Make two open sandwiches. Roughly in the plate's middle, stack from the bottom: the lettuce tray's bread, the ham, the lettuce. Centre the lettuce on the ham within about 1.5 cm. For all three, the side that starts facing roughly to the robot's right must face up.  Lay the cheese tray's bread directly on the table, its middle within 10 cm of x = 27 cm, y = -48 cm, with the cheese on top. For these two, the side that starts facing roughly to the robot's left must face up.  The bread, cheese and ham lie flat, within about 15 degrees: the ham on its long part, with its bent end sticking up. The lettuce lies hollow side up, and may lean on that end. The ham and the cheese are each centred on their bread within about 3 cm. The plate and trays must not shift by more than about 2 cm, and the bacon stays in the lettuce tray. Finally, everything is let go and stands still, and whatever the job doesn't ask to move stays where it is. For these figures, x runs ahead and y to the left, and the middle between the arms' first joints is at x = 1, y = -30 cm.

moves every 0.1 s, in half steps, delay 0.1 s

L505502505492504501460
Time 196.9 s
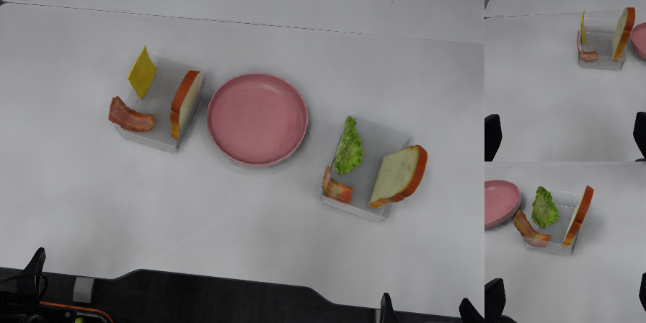C568 R558673269506553584600501492100 L413670287512552585599503484092

L510504511484508500460
L523510529466516505475
L535512543453524507495
L550516563441528513500
L564516575438530515500
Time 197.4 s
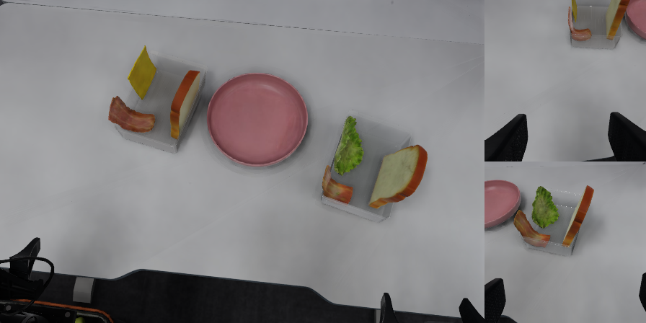C568 R558673269506553584600501492100 L417673293518572567596501473060

L575518596444524518500
L579522610451516523500
L585526621465510521500
L589528624473506520500
L592528628484502516500
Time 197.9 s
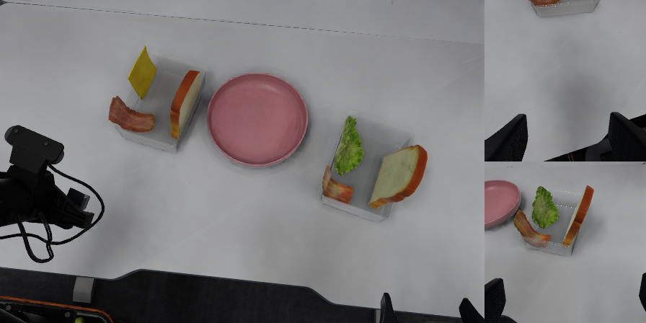C568 R558673269506553584600501492100 L435679317511594532591504459060

L594528628492500513500
L594528628499498508500
L594528628503496506500
L594528628509494503500
L596530627512494502500
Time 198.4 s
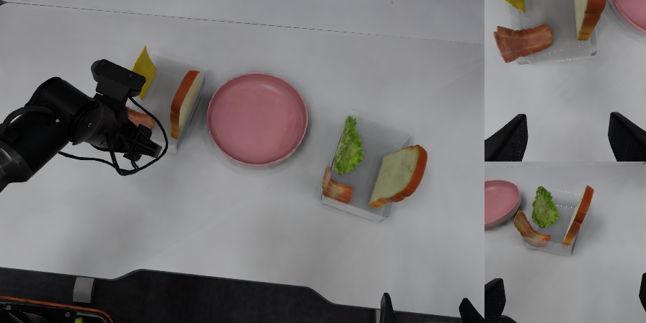C568 R558673269506553584600501492100 L453685344504595531592509461060

L588528618514494500500
L583526611516494498500
L563518582512494496500
L547510556510496497500
L528504528506498497500
